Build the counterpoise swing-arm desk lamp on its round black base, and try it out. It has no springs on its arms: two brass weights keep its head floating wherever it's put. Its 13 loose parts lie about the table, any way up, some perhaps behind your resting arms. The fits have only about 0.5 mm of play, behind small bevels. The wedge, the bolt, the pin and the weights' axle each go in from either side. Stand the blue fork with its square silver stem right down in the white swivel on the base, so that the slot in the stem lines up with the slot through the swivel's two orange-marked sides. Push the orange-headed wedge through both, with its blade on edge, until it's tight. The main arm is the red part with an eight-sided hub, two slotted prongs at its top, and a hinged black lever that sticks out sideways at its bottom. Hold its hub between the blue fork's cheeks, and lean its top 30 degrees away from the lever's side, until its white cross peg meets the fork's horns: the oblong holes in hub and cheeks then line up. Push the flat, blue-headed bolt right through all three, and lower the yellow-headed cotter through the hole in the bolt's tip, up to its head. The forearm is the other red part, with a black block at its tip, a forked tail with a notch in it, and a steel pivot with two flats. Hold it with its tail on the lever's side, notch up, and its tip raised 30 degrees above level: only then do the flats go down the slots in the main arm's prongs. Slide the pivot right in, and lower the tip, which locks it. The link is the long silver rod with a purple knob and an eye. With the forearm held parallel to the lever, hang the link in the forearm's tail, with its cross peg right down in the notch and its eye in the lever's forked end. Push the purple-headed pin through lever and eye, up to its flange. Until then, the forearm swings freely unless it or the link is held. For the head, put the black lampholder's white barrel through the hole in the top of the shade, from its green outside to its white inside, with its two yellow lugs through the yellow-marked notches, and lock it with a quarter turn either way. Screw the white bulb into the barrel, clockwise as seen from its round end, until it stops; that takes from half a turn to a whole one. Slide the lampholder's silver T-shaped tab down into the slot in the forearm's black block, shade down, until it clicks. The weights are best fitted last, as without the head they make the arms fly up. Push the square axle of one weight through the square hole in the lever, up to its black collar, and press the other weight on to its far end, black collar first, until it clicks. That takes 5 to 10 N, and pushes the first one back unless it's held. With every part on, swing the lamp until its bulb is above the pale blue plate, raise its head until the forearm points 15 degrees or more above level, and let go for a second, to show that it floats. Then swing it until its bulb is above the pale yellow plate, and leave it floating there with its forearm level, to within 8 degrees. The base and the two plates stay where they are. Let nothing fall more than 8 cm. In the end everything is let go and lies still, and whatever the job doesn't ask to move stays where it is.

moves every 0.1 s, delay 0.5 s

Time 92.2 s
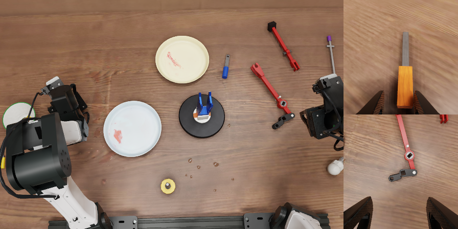C571 R592678313489587547596497529052 L410727346452560564581502558029

L499497508
L500497508
L500497507
L500497505
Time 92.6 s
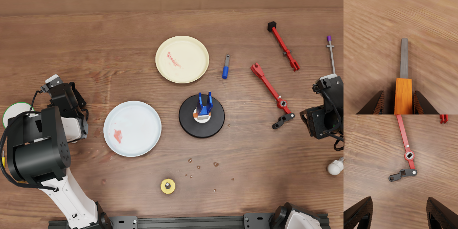C571 R592678313489587547596497529052 L410727348452558565581501558029

L500497503
L500498501
hold
hold
